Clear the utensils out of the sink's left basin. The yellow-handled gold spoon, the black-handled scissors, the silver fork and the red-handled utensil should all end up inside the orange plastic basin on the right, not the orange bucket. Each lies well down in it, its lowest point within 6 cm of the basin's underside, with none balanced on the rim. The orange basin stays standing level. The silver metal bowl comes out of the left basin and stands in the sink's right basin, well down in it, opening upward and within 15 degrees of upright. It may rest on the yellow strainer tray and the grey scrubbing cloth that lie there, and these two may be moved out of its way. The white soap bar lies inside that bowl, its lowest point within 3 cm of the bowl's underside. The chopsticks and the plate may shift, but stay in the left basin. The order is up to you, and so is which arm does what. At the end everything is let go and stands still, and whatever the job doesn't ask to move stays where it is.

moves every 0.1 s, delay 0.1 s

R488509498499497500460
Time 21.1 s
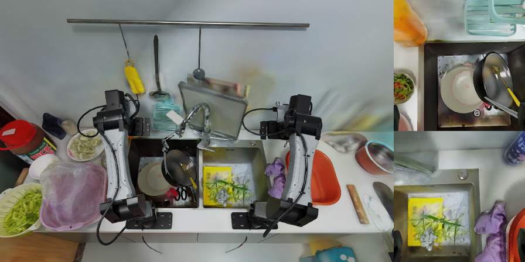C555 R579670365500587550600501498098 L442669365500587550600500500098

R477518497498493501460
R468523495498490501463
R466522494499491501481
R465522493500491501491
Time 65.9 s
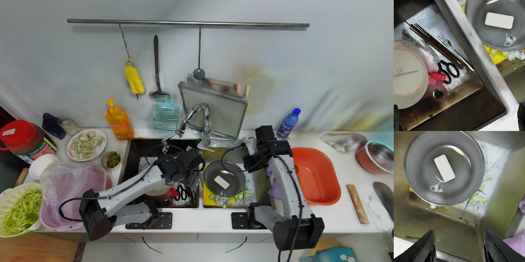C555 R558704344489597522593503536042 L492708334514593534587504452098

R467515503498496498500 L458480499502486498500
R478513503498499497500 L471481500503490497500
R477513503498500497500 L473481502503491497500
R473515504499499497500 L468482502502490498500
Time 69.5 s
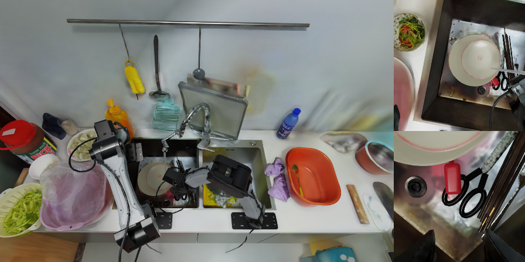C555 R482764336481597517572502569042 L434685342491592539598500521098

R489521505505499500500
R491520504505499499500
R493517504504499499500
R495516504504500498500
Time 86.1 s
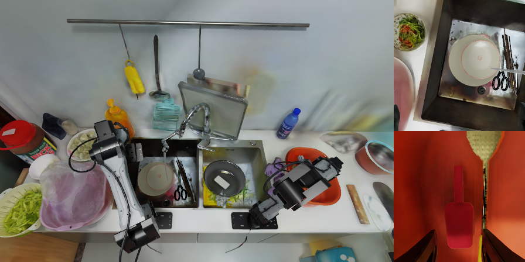C555 R624736336499598518600502494039 L434684342491592539598500521098

R500498500
R501498501
R501486501
R501475501
R504453502
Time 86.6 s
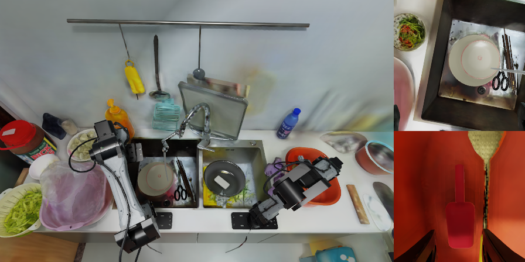C555 R622735335496599516600505494040 L434684342491592539598500521098

R512435507503500494500
R510426510503501492500
R505425511503502491500
R486433512502502492500
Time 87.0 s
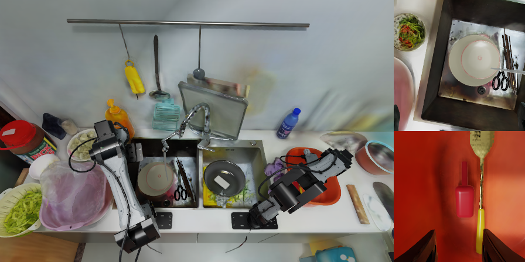C555 R623718336497599517600504494040 L434684342491592539598500521098

R471441515501502492500
R463458513500503493500
R465471511499504494500
R465481508498505496500
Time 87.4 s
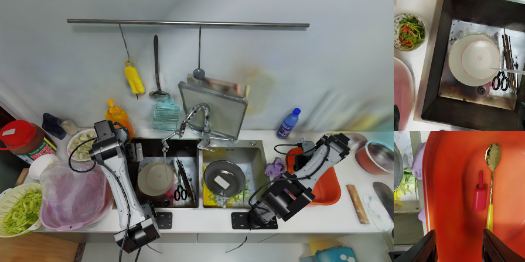C555 R612702340500598519600500497040 L434684342491592539598500521098

R477486504498505497500
R476490503499505497500
R470494503498504498500
R461496504498503499500
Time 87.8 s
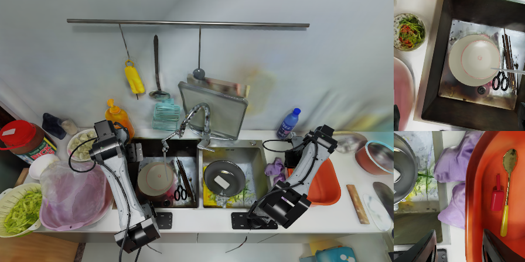C555 R601698343502598518600499497040 L434684342491592539598500521098

R472499500497504499500
R472502499497505499500
R468505500497504499500
R461506501498502500500
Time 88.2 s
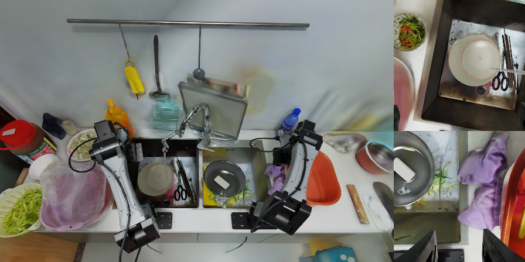C555 R589698345500599517600500500040 L434684342491592539598500521098

R474503499498504499500
R475504500499505499500
R471506501499504499500
R463508502499502500500
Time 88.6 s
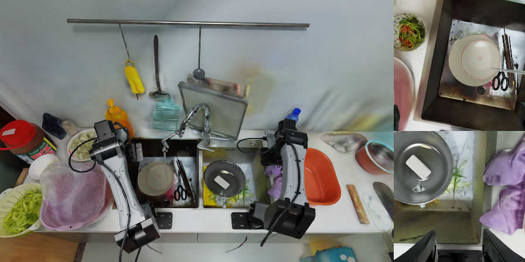C555 R577700346497599515600503502040 L434684342491592539598500521098

R475505501500504499500
R475506501500505499500
R471507502500504499500
R464509502500503499500
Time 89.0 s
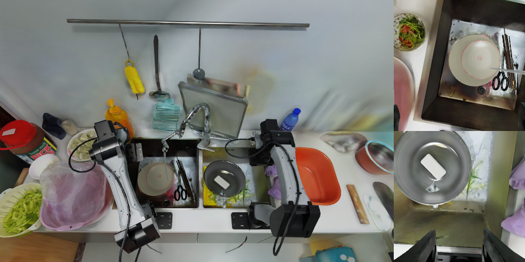C555 R565703347494599515600505505040 L434684342491592539598500521098

R476507501500504499500
R476509501499505499500
R472512502500504498500
R465514502499502499500
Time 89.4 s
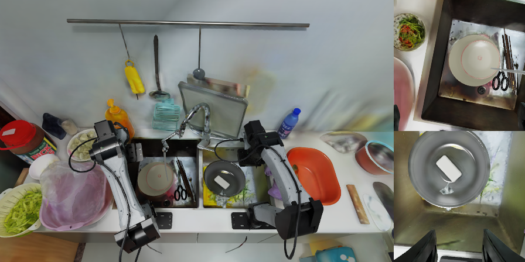C555 R552706347491598515599507508040 L434684342491592539598500521098

R476511501499504498500
R476511502500505498500
R472513502501504498500
R466516501500503498500
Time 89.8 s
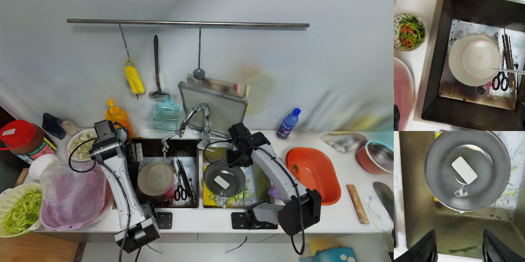C555 R542709348490598515599509509040 L434684342491592539598500521098

R477513500500504497500
R477513501501504497500
R473513502502504498500
R467517502501503498500
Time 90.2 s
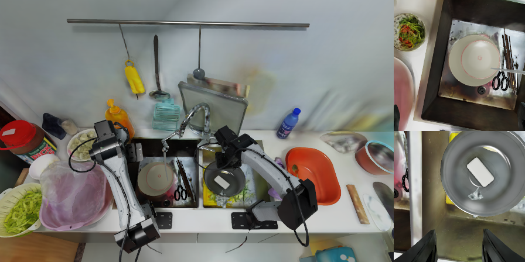C555 R531713348488598515599511511040 L434684342491592539598500521098

R478514501501504497500
R477515500501504497500
R473516501503503497500
R467520501503503497500
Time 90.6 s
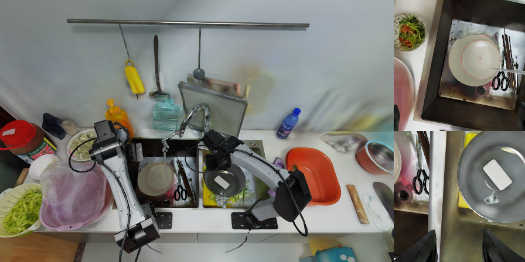C555 R519718347486598516599512512040 L434684342491592539598500521098

R478515501502503497500
R478515502503504497500
R473517504504504498500
R466521503504503498500
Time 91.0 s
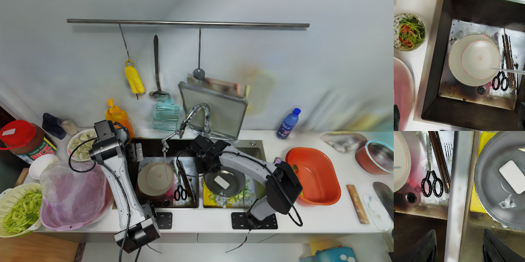C555 R509724347486598516598513512040 L434684342491592539598500521098

R476515503503503498500
R476514504504503498500
R470514507506503500500
R464520506506503500500
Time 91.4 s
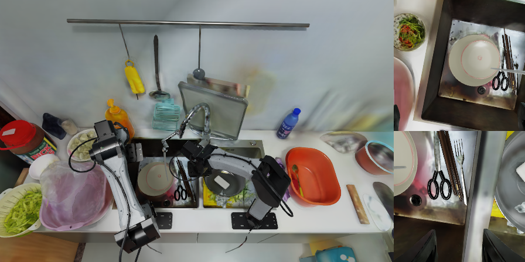C555 R501732346486598516599512512040 L434684342491592539598500521098

R473513506505503499500
R475514507506503499500
R471517510507503500500
R468525508506503500500
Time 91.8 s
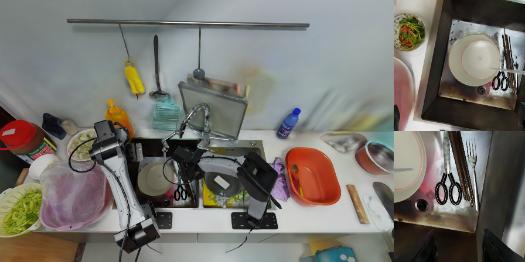C555 R493740346486597517598512512040 L434684342491592539598500521098

R477519507505503499500
R481521507505503499500
R479523509506503500500
R478532508505502499500
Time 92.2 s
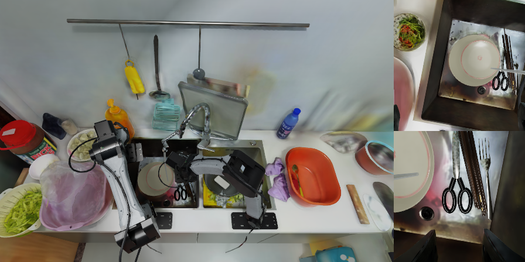C555 R487750346485597518599513511040 L434684342491592539598500521098

R484525506504502498500
R487525508505502499500
R486527510505502501500
R489534509504502499500
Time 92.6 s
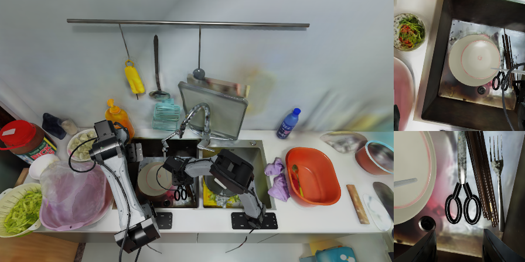C555 R483759347485597519599513511040 L434684342491592539598500521098

R496530505503502497500
R498525505503502498500
R497520507504501499500
R501521505503501498500
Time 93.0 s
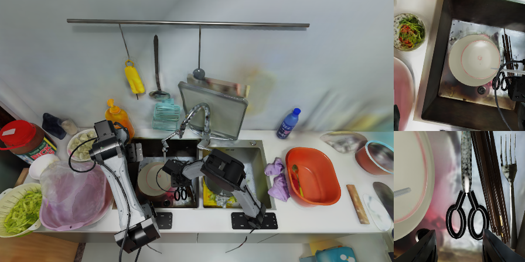C555 R481768348484597519598514511040 L434684342491592539598500521098

R505521503502501497500
R505518503502501497500
R506516502502501496500
R506516501502501496500
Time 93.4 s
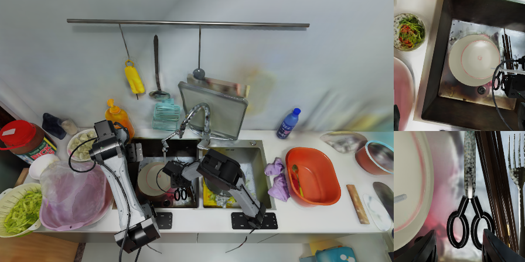C555 R481773348483597520598515511040 L434684342491592539598500521098

R506515502502501497500
R506515502502501497500
R507515502501501497500
R507513502501501496500
